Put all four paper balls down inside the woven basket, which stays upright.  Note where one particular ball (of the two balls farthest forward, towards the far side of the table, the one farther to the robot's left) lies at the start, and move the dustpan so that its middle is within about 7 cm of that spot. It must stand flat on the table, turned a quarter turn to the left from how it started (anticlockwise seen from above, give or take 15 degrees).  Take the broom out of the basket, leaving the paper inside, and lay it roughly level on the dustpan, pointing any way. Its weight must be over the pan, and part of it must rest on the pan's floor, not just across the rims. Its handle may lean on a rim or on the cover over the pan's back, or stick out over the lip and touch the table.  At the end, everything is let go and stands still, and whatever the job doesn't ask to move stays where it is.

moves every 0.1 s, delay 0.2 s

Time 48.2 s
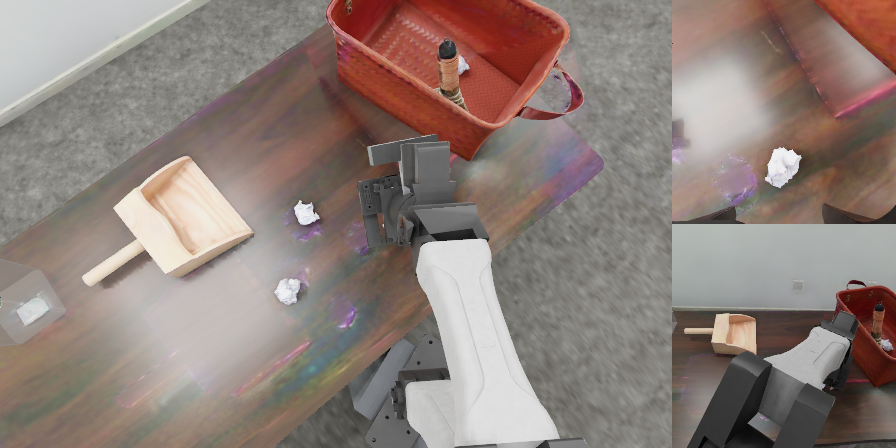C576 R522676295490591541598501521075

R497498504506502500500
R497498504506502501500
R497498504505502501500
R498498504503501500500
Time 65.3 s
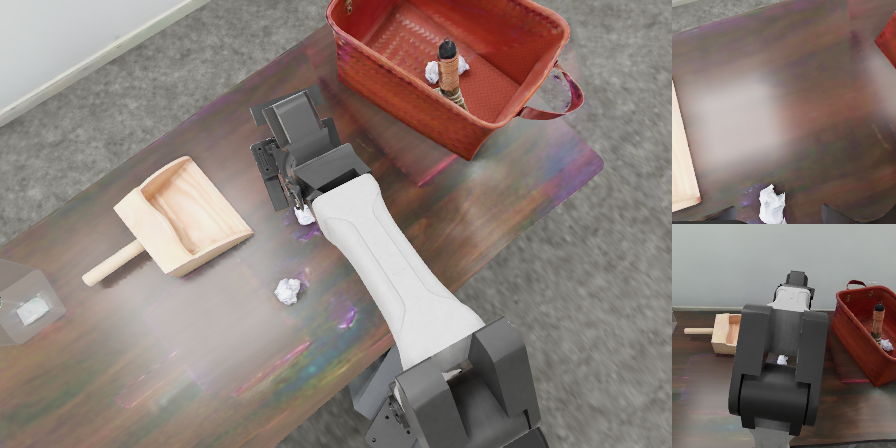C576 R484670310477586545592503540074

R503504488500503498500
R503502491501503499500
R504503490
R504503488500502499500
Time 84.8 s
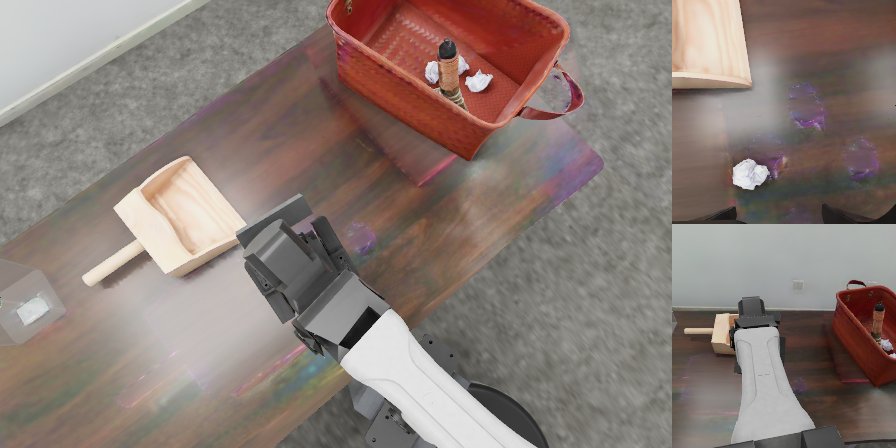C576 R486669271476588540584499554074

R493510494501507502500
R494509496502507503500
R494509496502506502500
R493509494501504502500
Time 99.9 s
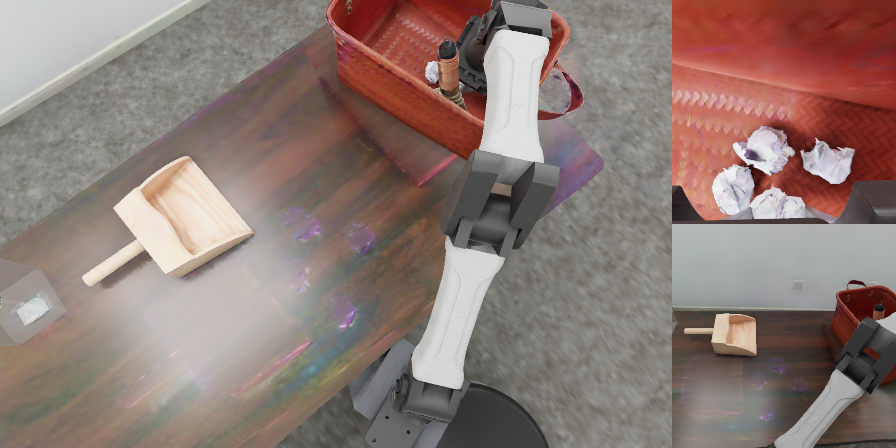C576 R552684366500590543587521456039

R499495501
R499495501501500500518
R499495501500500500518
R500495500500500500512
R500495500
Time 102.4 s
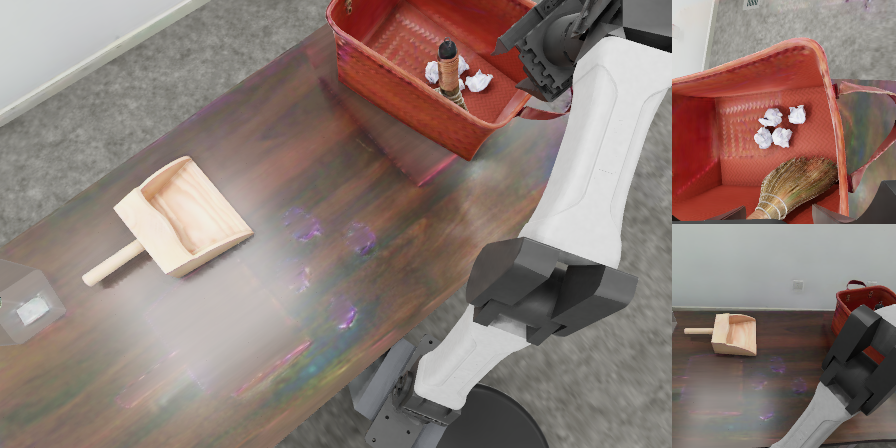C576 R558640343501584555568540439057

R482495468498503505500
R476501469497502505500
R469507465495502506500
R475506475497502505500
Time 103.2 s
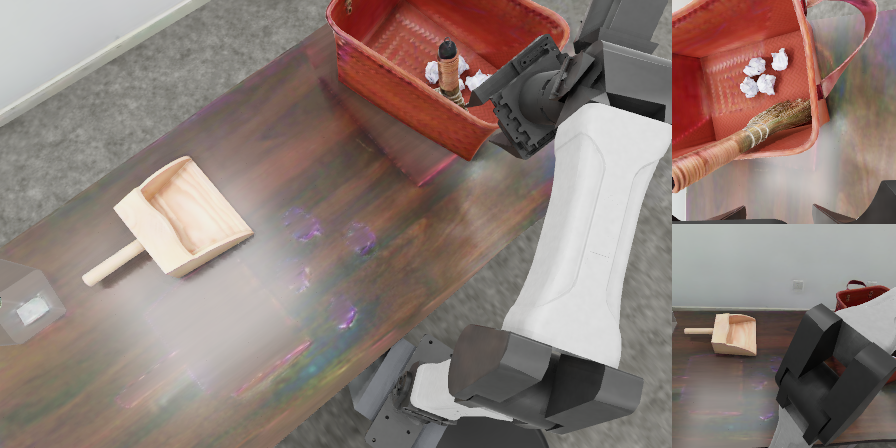C576 R545639322496587548564540434057

R472508486498503501500
R472511487498504500500
R465515483496504500500
R472512489498504500500
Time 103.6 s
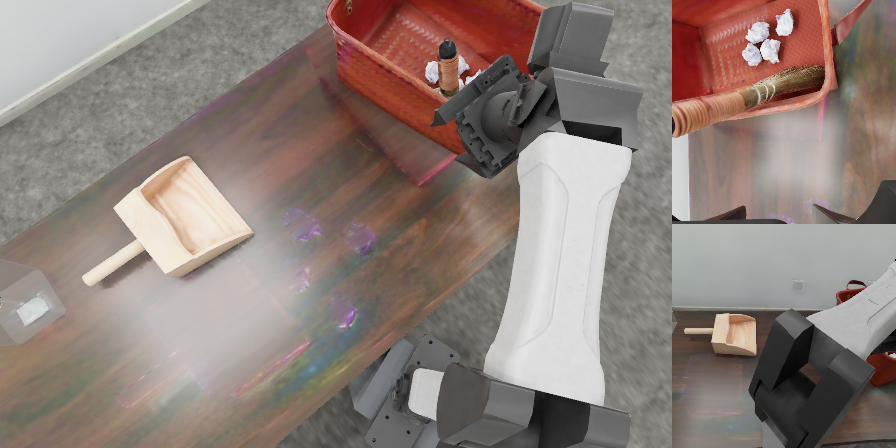C576 R532640315492589545563539433057

R473510492499505500500
R472512492499506499500
R466514490498505499500
R472512494499504500500
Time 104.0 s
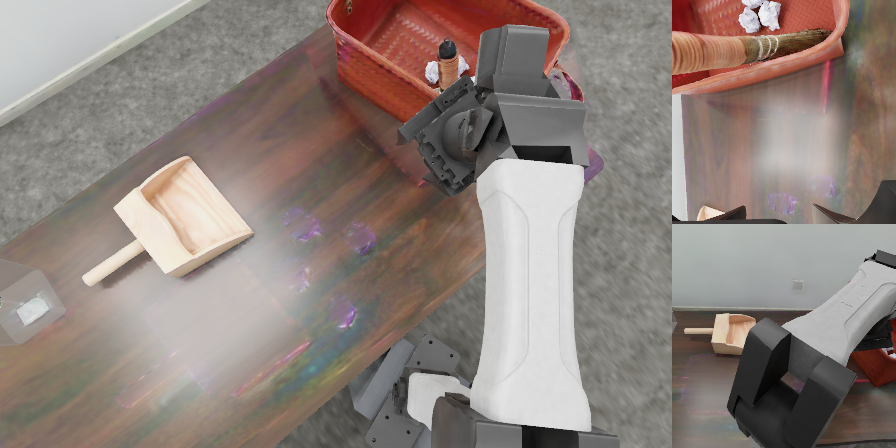C576 R522642310491591541563537432057

R473512495499505500500
R472513495499506499500
R465515492499505499500
R470512495500504500500
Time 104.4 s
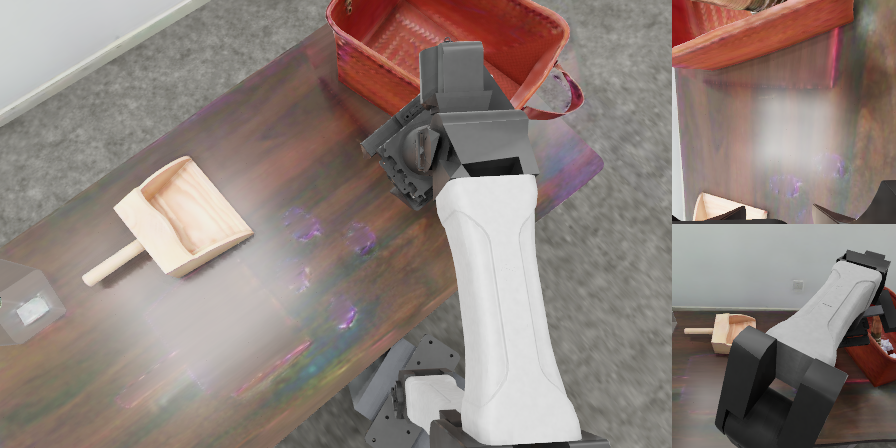C576 R511645306491592538564535431057

R472512496500506500500
R471513497500506500500
R465515495499506499500
R470514496499505500500
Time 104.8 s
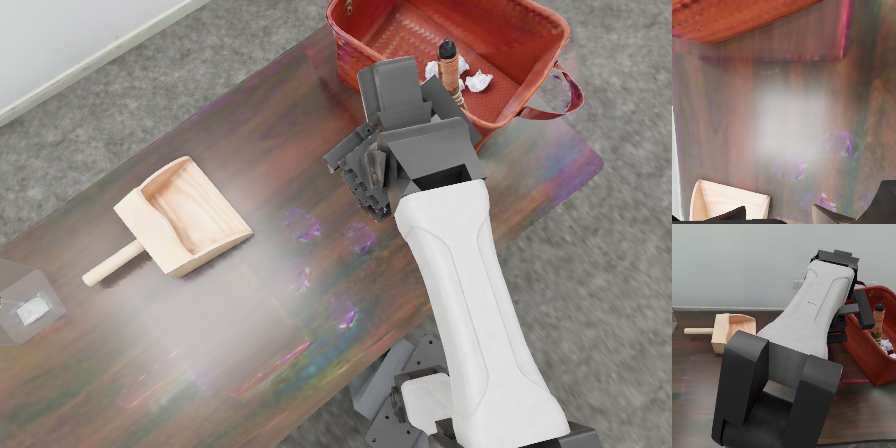C576 R500647302491593535564533431057

R470516498499506500500
R469519498498506499500
R463523497497506499500
R468523499497504499500
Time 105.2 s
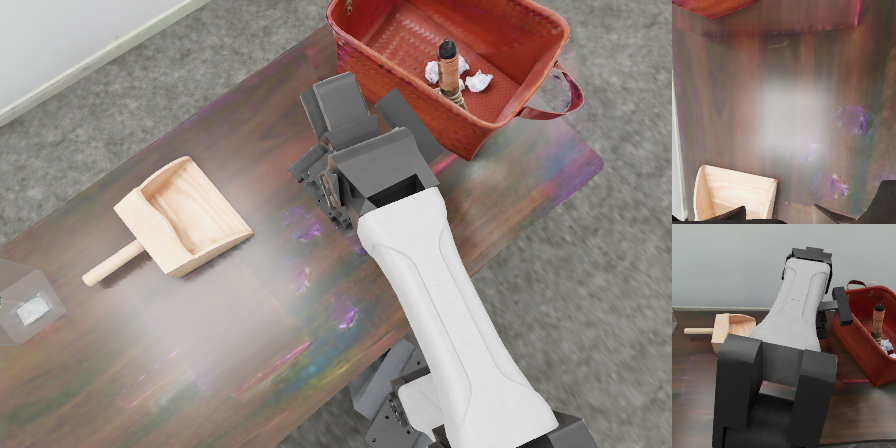C576 R489647298490593535564533430057

R469522501497505499500
R467520502498506499500
R460521501498505499500
R464516502499504500500
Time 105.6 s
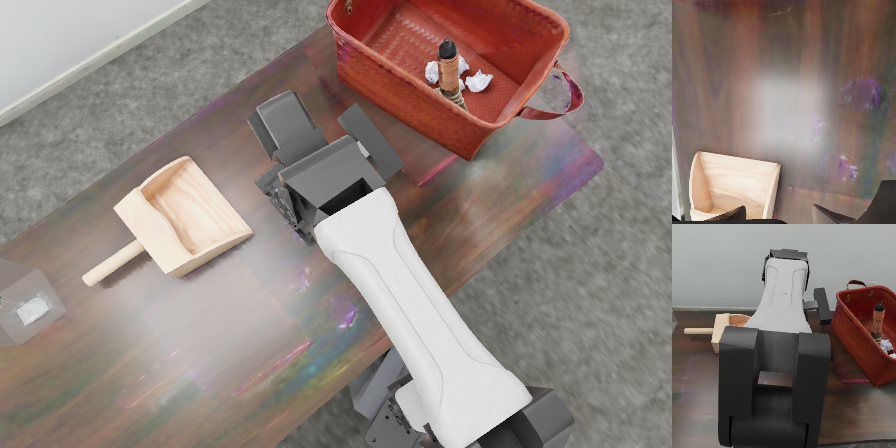C576 R478651294491595531564529429057

R464514503500505501500
R462513504501505501500
R456515502500505501500
R462514502500504501500
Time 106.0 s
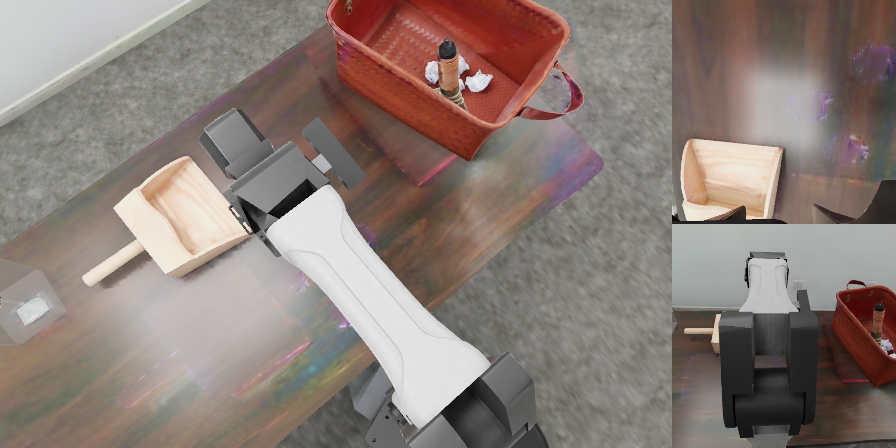C576 R468655291492596527564526428057

R463515502500504501500
R461515502500505500500
R455517501499504500500
R462517499499503500500
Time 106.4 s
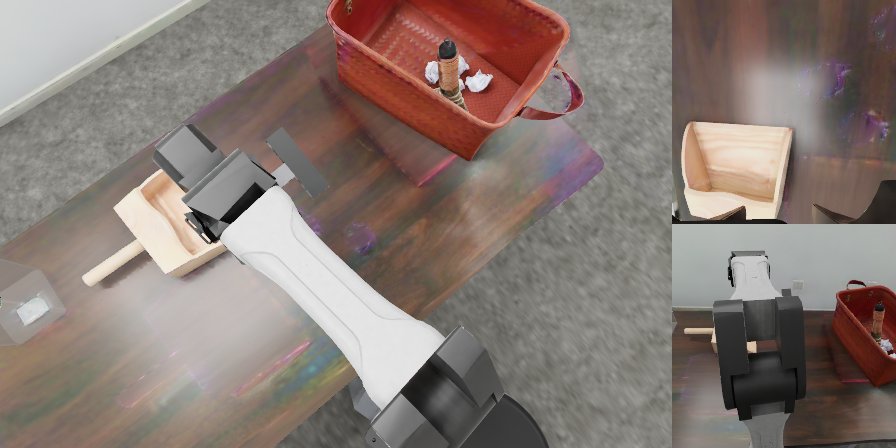C576 R456657289491596525563525427057

R466519497498504499500
R465519497498504499500
R457520495498503499500
R467520494497503498500
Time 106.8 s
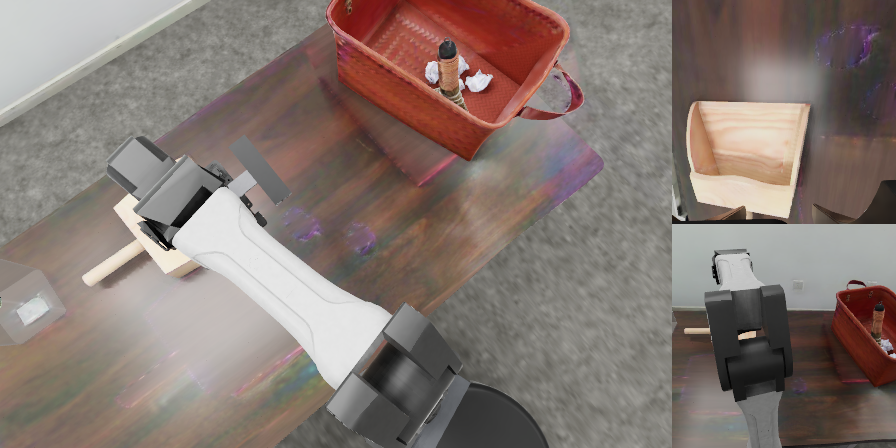C576 R442660288489596525562526426057

R469522492496503497500
R470522492496503497500
R463524491496503497500
R470524489496502497500
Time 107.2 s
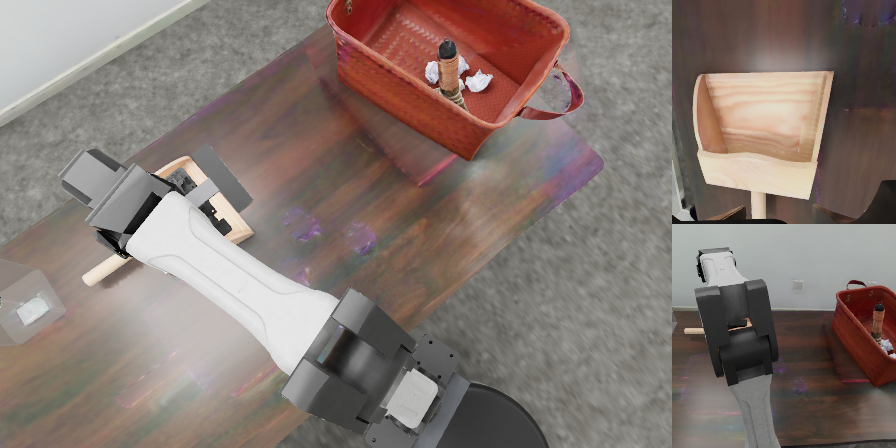C576 R432662286488596523562526426057

R471525489495502496500
R475524490495503496500
R474523492495503496500
R478524489495502496500
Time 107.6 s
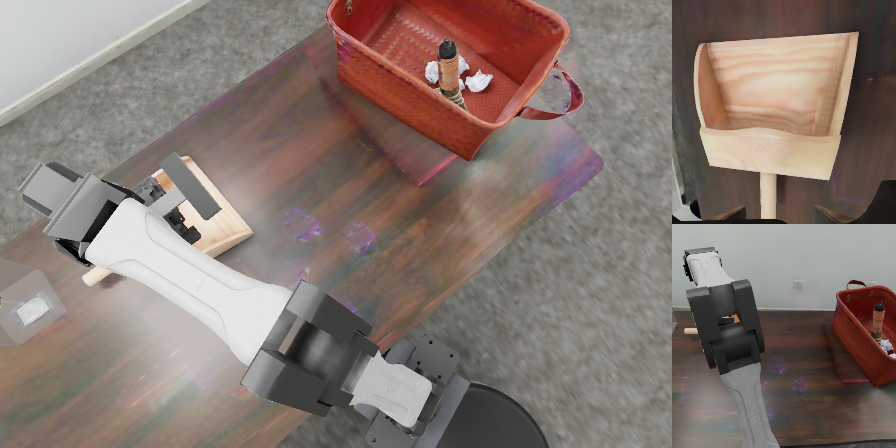C576 R420665283487597522562525426057

R483524489494502495500
R491522491495502495500
R493521492495502496500
R495521491495501496500
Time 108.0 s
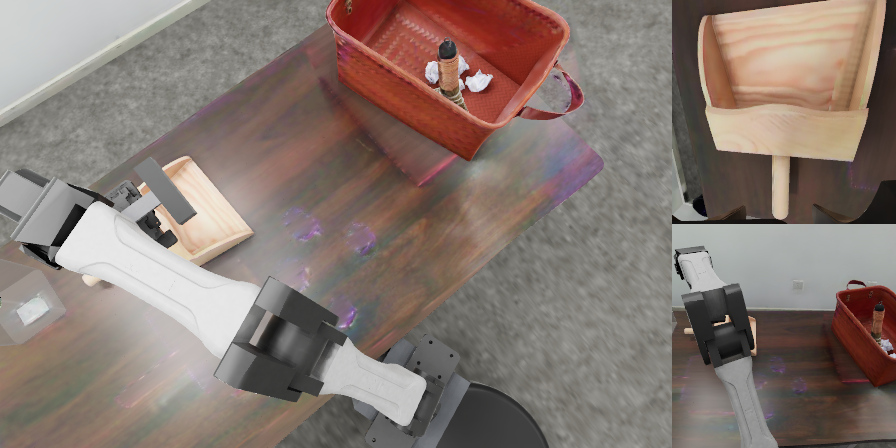C576 R411666282487597521561525425057

R492521491495501496500
R490522491495501496500
R491523490495501496500
R492523490495501496500
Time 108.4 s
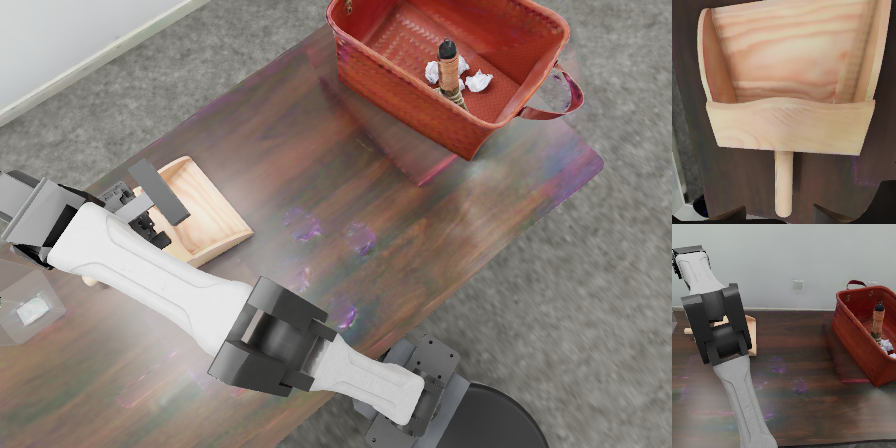C576 R410667282487597521561524425057

R494522490495501496500
R496521492496501496500
R498520493496500496500
R499520493496500496500
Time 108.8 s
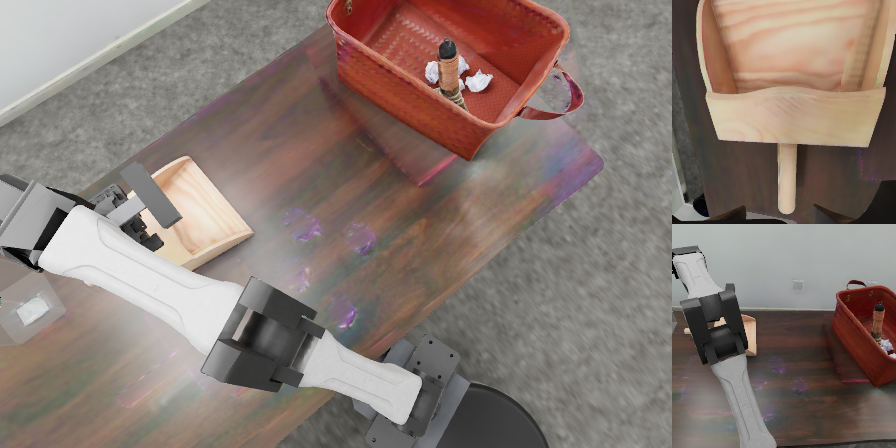C576 R407668281487597520561524424057

R499520494496500496500
R499521493496500496500
R499521494496500496500
R500518494496500497500
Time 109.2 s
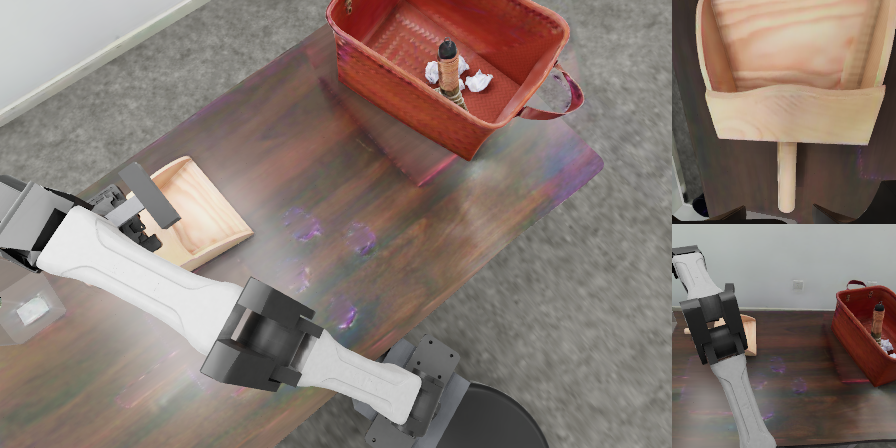C576 R407668281488597520561524424057

R500511495497500498500
R500503497
hold
hold
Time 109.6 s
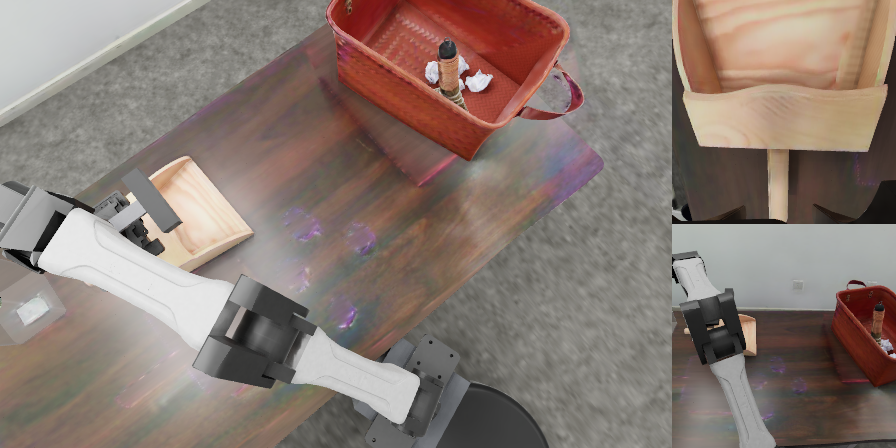C576 R407672280491598517562519424057

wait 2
R500509502
R499518505
R498525507
R494523510
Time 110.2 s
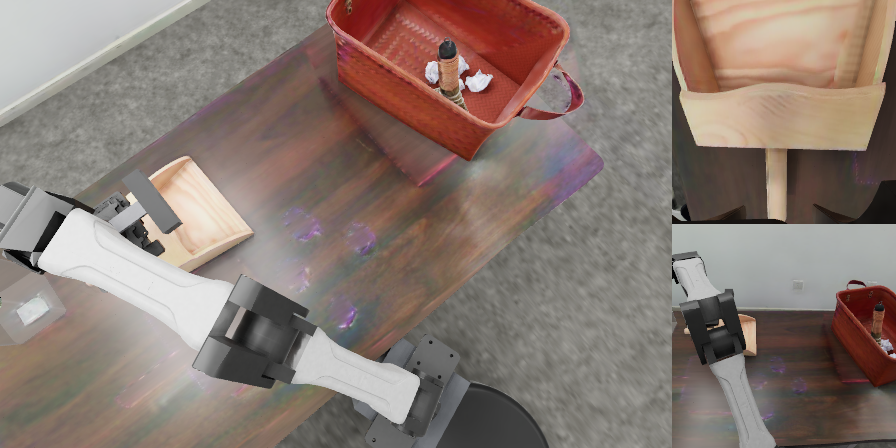C576 R407674279492598516562518423057

R490519513502500504500
R489515513503500505500
R490514512503500504500
R492514511502500504500
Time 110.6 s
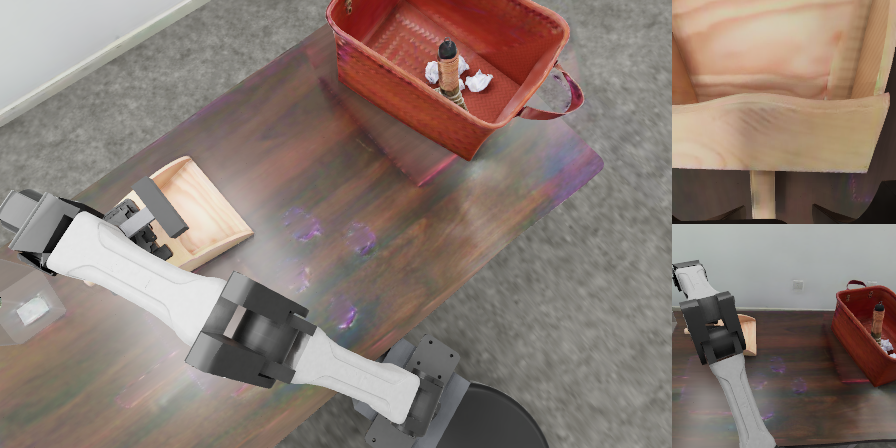C576 R408680279494599515562515423057

R492512512502500504500
R493512512502500503500
R493511512502500503500
R494512513502500503500
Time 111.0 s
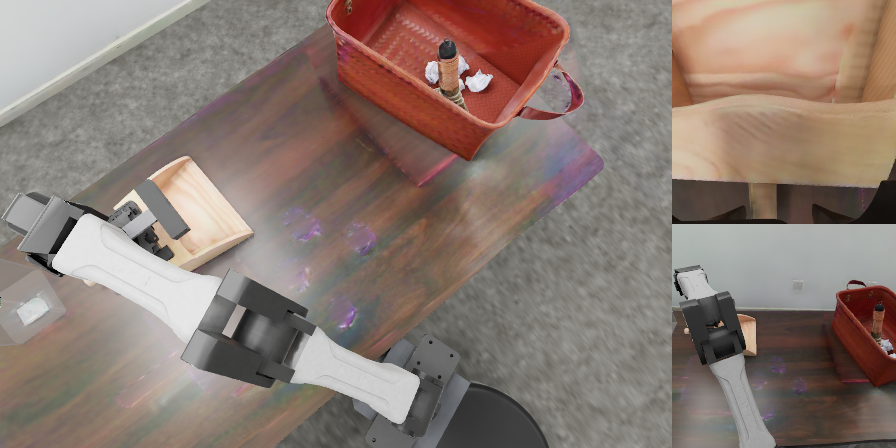C576 R407683279493599515562516423057

R495509512502500503500
R496507512502500503500
R497506511502500502500
R497505511
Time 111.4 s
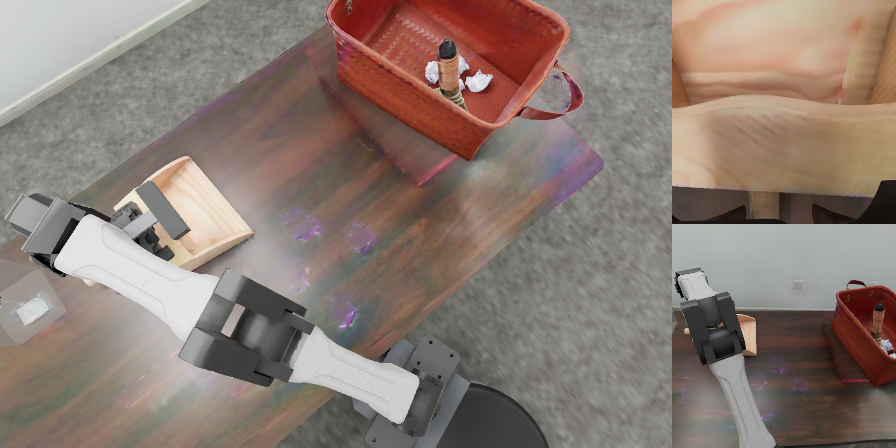C576 R406685280493599515562516423057

R497505511
R497504511
R498503510
R498502508
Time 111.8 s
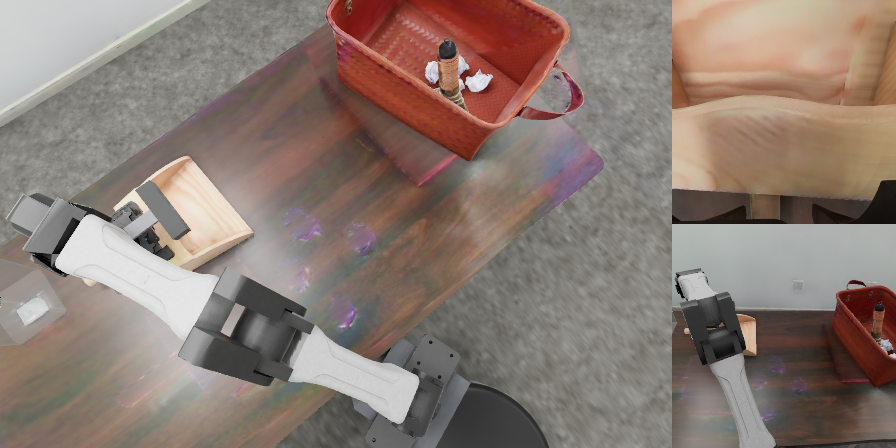C576 R406686280492599515562517423057

R499501504
hold
hold
R501501498
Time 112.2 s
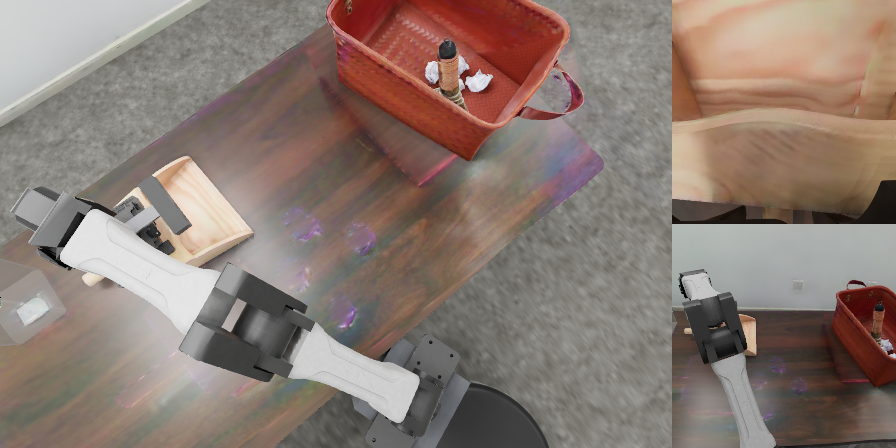C576 R405686283491598517561519423057

R501501498
R501501498
hold
hold
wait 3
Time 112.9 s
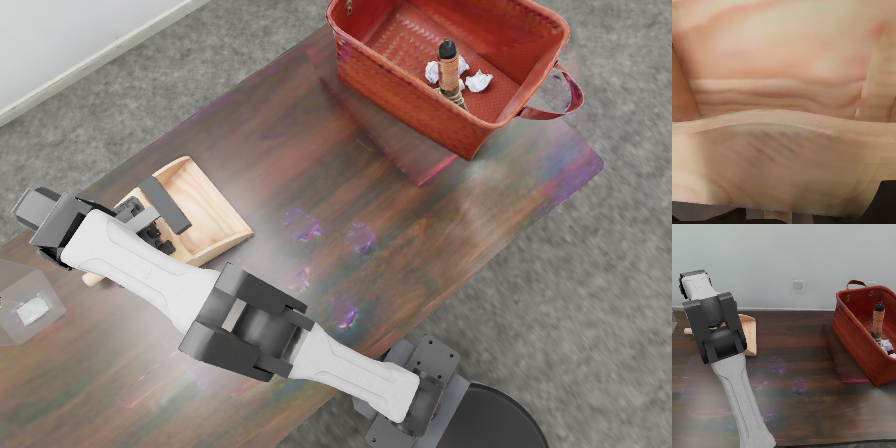C576 R405687283491598516561519423057

R500499499500500500460
R500499500500500500460
R500499500500500500460
R500499500500500500479
R501499500500500500481
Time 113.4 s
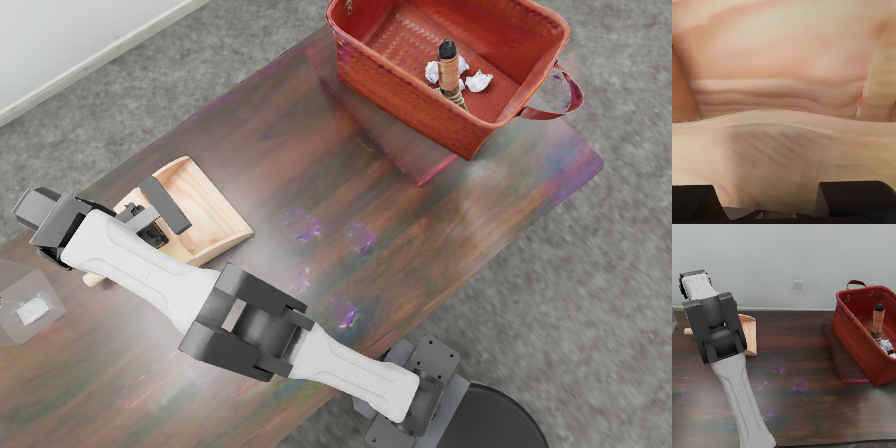C576 R405687283491598517561519423020

R501499500500500500481
R501499500500500500481
R505492498500498500490
R510485496500495500490
R523480491500488500490
R535475486500482500490
R531475490500485500490
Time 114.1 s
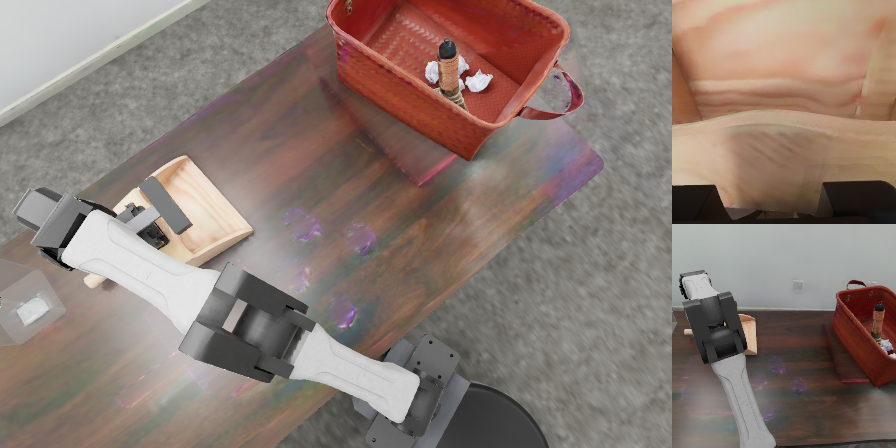C576 R406687282490598517563519425020

R530472492501483503490
R528470493502480505490
R524469494502483505490
R525468494503481506490
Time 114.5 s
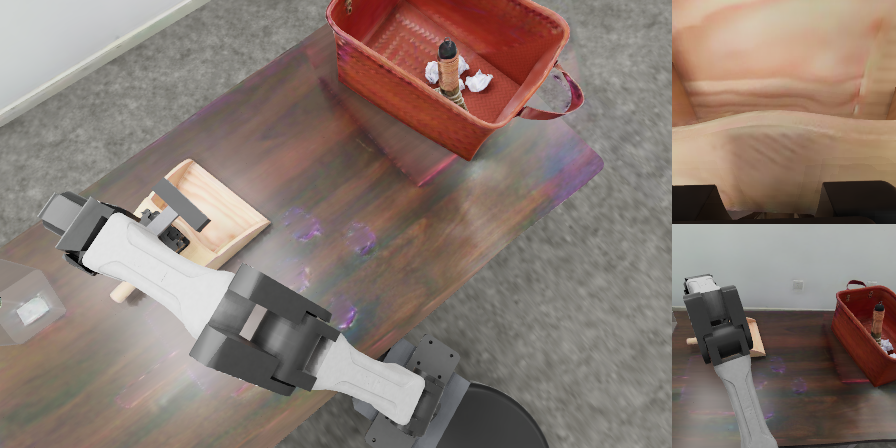C576 R417687277493599512575513435020

R525468494504478508490
R519468496504483509490
R520467497504481509490
R520468497505479511490
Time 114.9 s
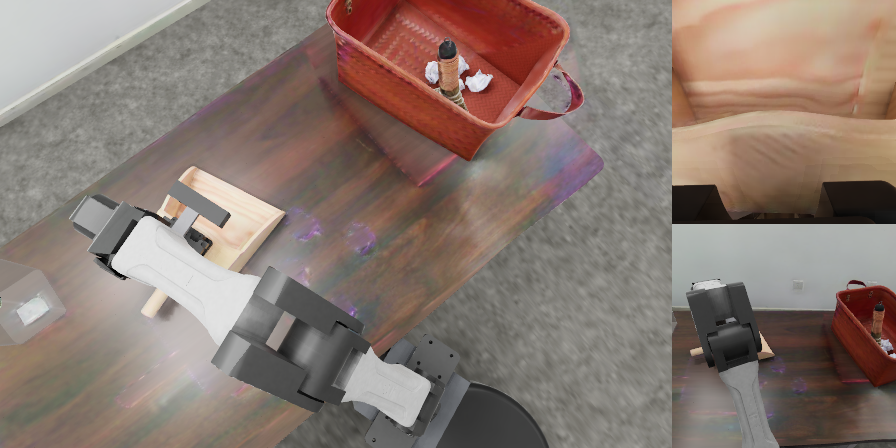C576 R429686272493600507586509450020

R515470499505483510490
R519470498505481510490
R520471498505478510490
R516474498505483509490
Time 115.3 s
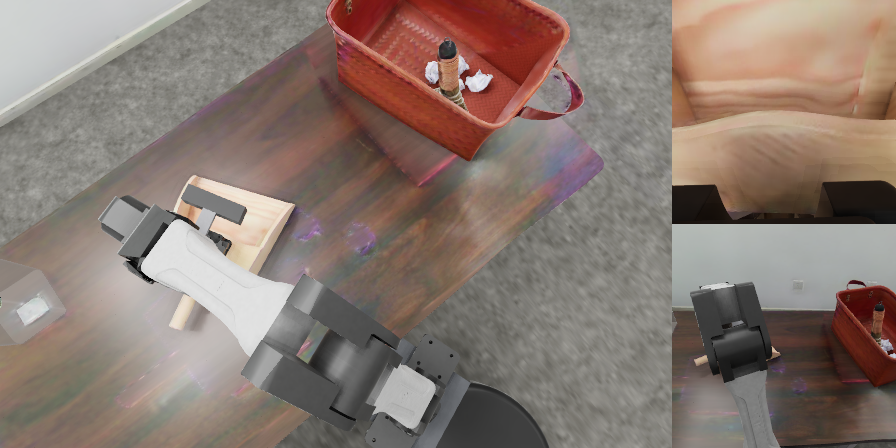C576 R438684268491600503593510466020

R520475497505481509490
R523476495505478510490
R517477497505483509490
R520477498505481509490
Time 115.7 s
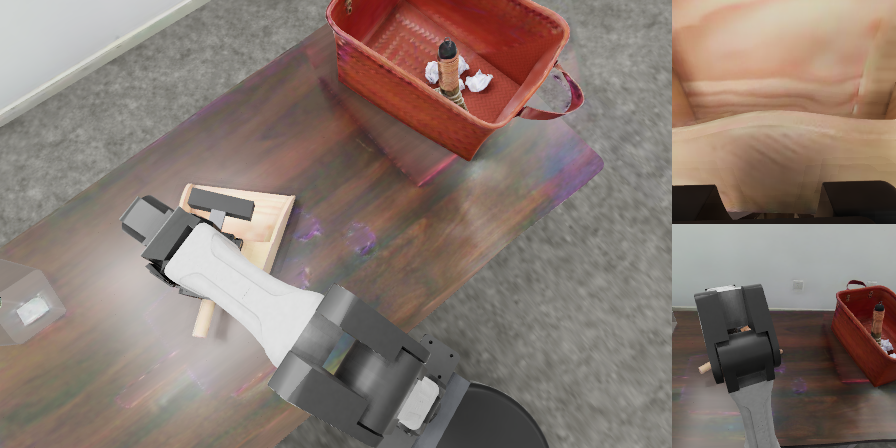C576 R447683265489599500598511483020

R522479497505479509490
R518481497504483508490
R522482496504481508490
R525483494504478509490
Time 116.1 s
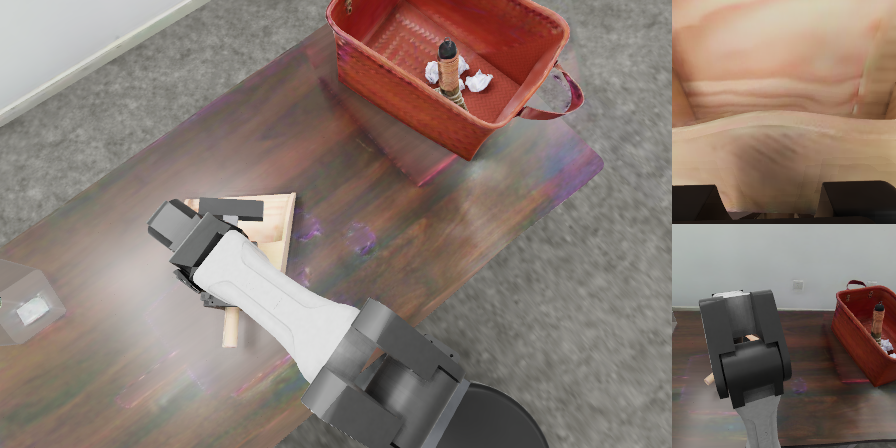C576 R456682262487599497599513501020

R520484495504483508490
R522485495504481508490
R525486494504479508490
R521487495503483507490
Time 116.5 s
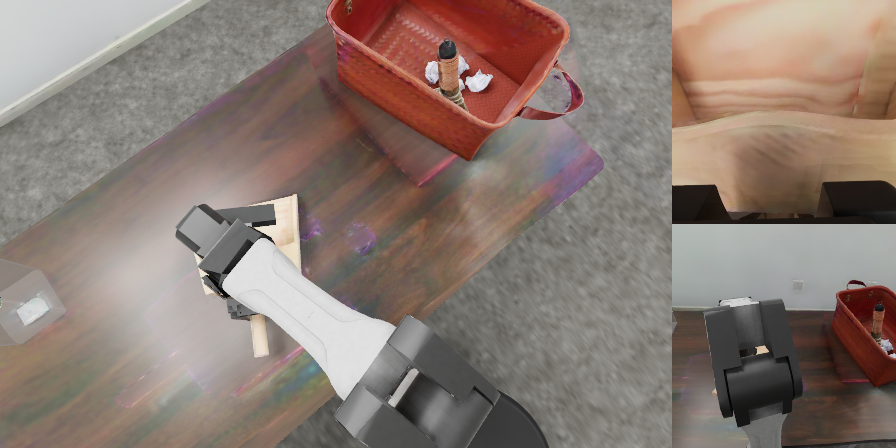C576 R466681258486599493597515518020

R524489494503481507490
R525490494503479507490
R523491493503482507490
R521493494503484507490
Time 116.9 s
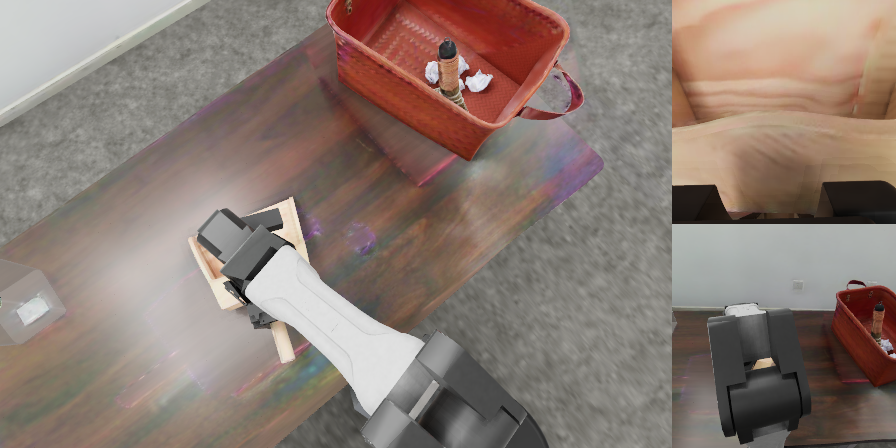C576 R474682255486598490592517535020

R517494495503485506490
R516495495503486506490
R513495497503488506490
R509494499502491506490
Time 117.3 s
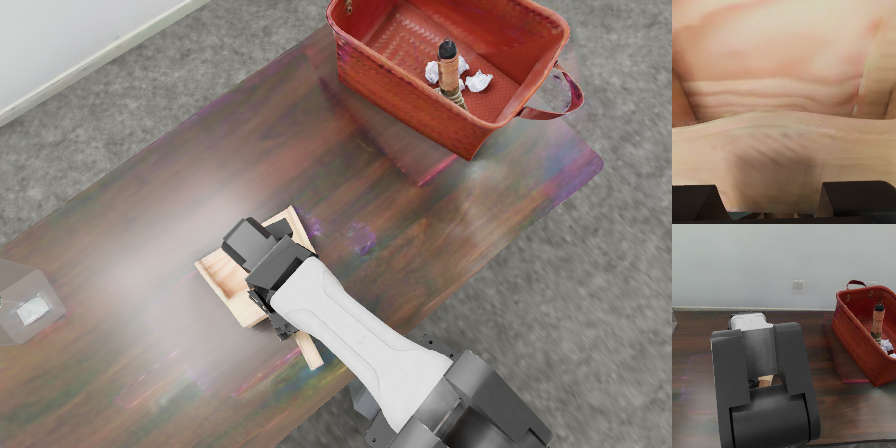C576 R482683252486598487585518549020

R505496500502493506490
R503498499502495505490
R502499498501495505490
R501500498501496505490
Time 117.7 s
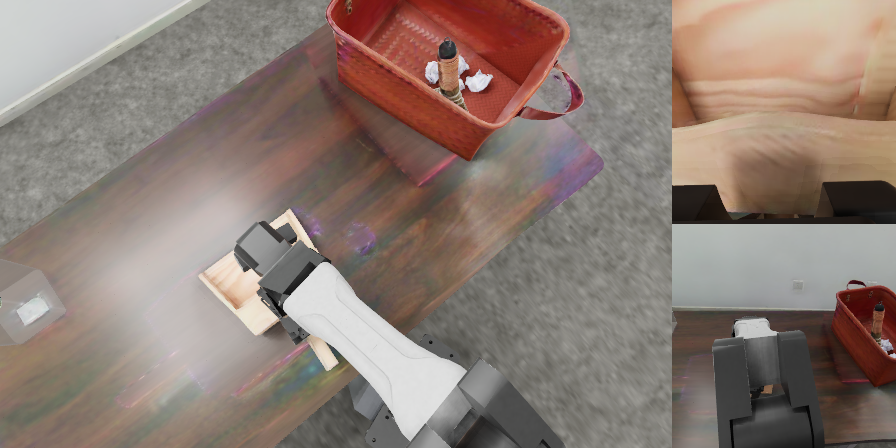C576 R486684251486598487580519556020

R501500499501496505490
R500500499501497505490
R499498499501498505490
R497496499501499505490
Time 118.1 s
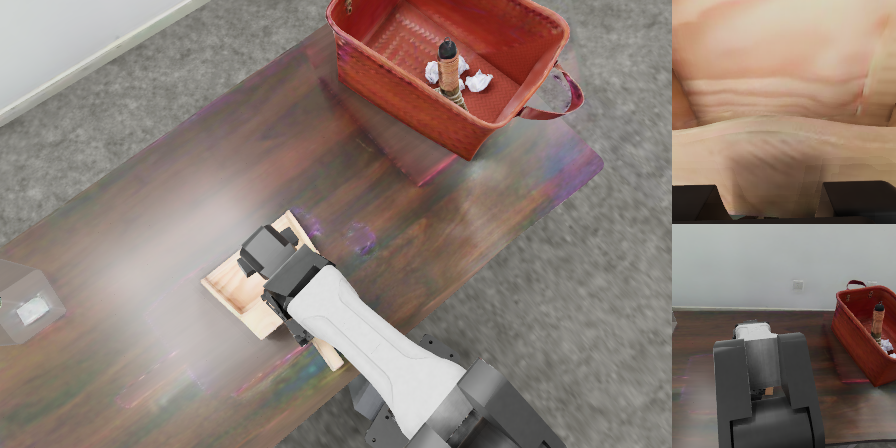C576 R488686251487598486578519560019

R497495500501500505490
R496495500501500505490
R496495500501500505490
R496495500500501505490
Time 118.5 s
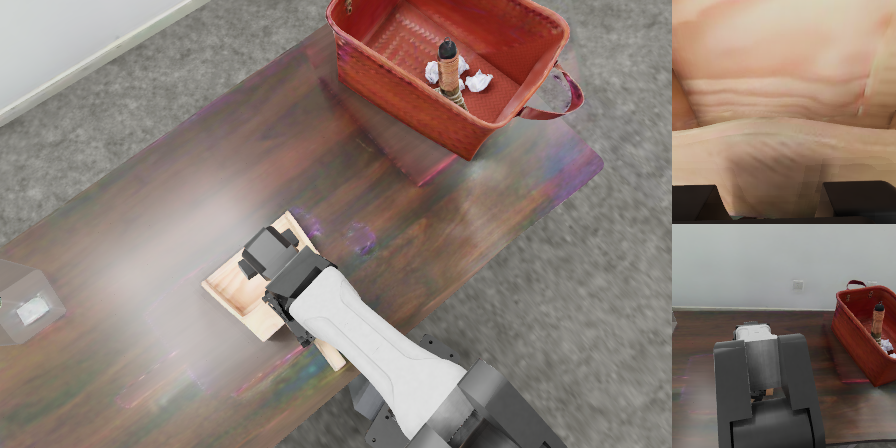C576 R489687251487598486577519561019

R496495500500501504490
R495495501501500503490
R496496502
R497497503
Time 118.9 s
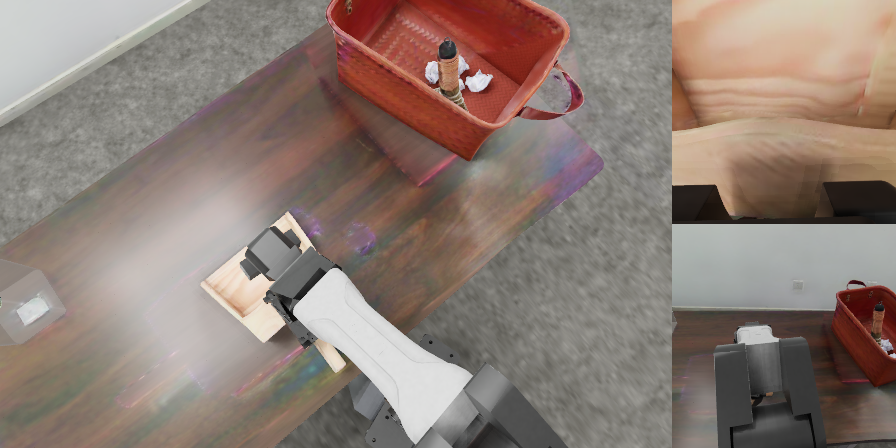C576 R489686250484598486577521560019

R498498503
R498498502
R498498502
R499499503
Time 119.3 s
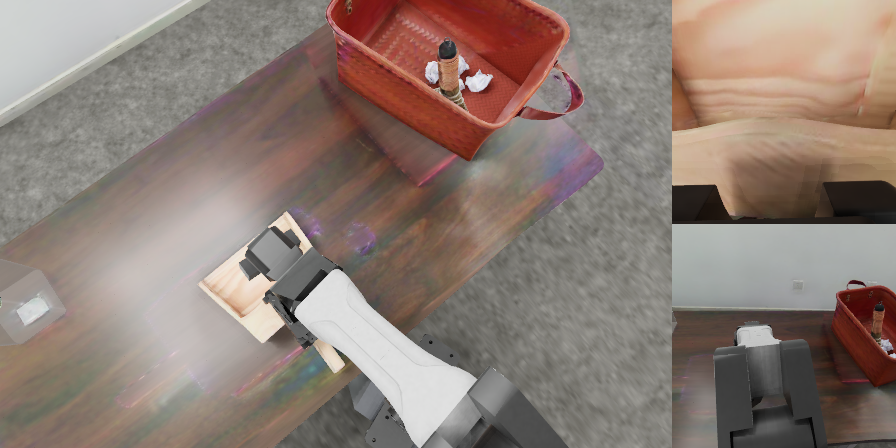C576 R488686250483598486576522561019

R499499503
R499499503
R499499503
R499499503
R499499503
R499499503
R499497503
R499496502
R500497502500501500527
R502498500500501500527
R503499499499500499526
R504501497499500498505
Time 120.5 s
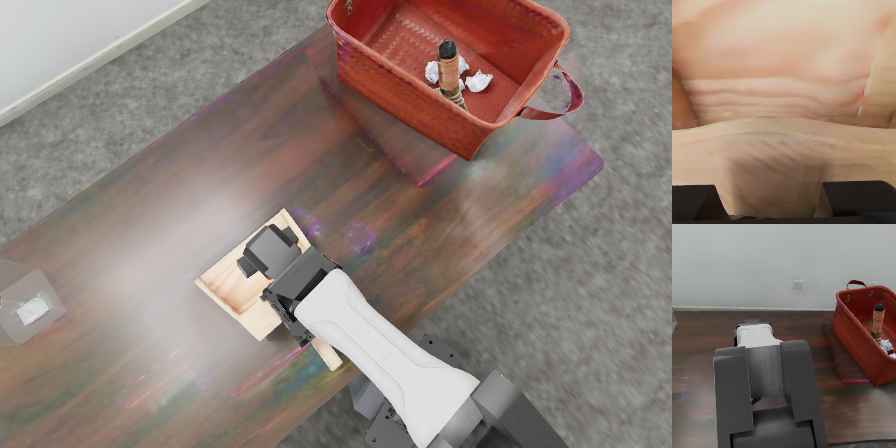C576 R487685251481597487576522561030

R504503496498500497500
R505503496498500497500
R505503496498500497500
R505503496498500498500
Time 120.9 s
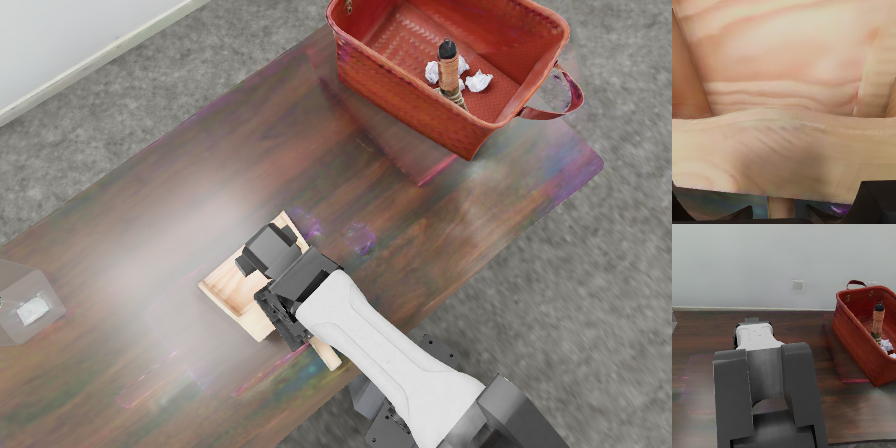C576 R486684251480597489576523561046

R505503496498500498500
R506493498
R508484499
R515467509503502498500
R519452521509504500500
R526449532516506501500
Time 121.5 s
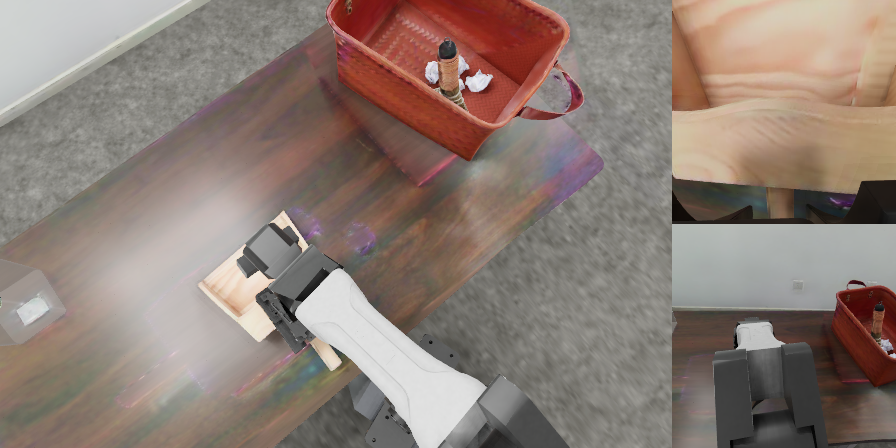C576 R488682251482598487577522560046

R532454537520506499500
R535467536520506497500
R534475535520506496500
R526483526516504496500
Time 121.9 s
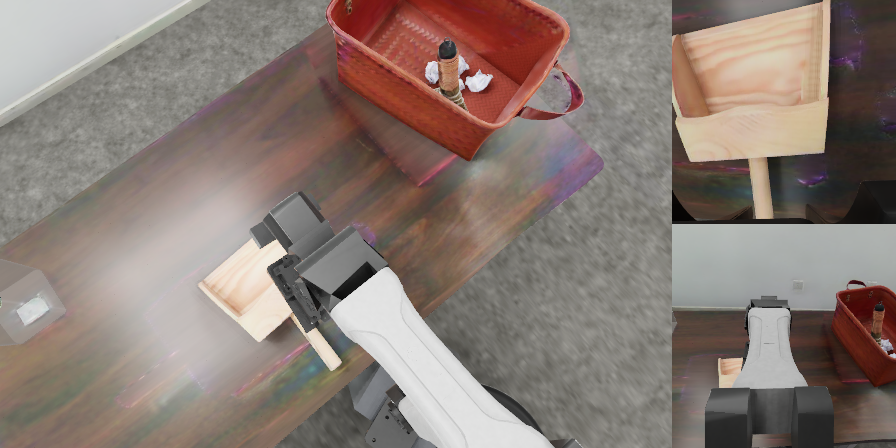C576 R493667262478597504581516557046

R523483529518504497500
R522482535521505498500
R517484532518504499500
R515482538522505500506
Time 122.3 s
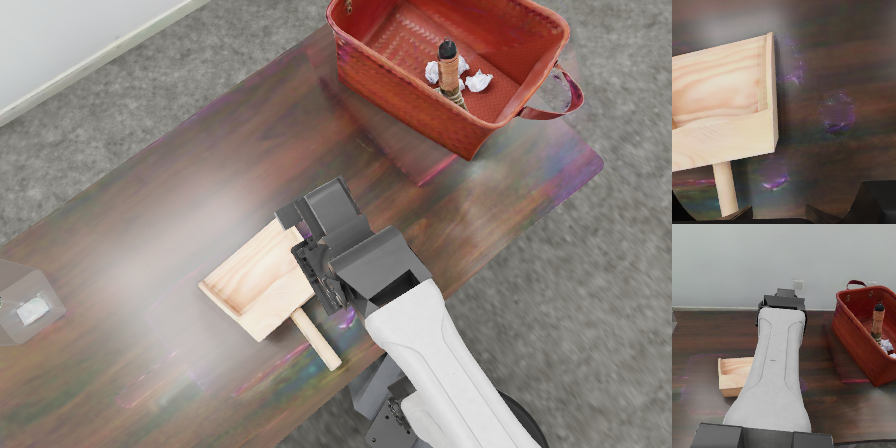C576 R502663269482596520585505553046

R514481543525505501506
R517479550529508501508
R519479553531509501500
R520483552530509500507
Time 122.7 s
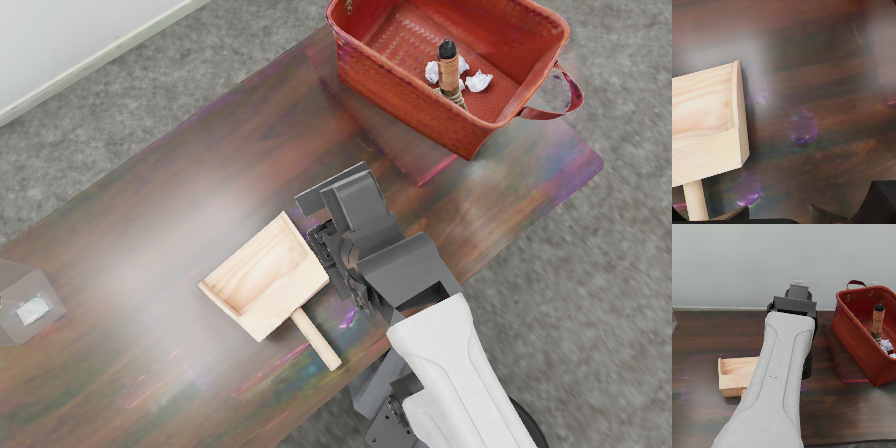C576 R507659277485592536588496547052

R521486550529509499500
R520485550529509499507
R520482551530509499500
R520479552531509499507
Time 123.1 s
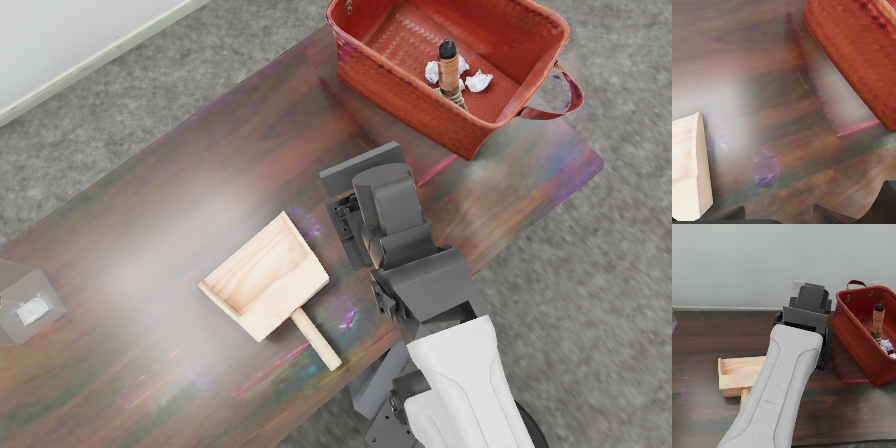C576 R514655290489580559592486535060

R521478552532510499505
R521476551532510499508
R521474550532510499505
R522472549533510499505
